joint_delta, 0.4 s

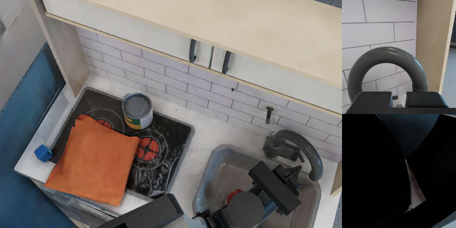R joints -39 132 58 73 -11 2, 457 -330 41, 88 -47 -1, -47 -88 -4, 0. Camera 116 -203 845, 40 17 -90, 38 -92 0

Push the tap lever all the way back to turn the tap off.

R512511525506502501500
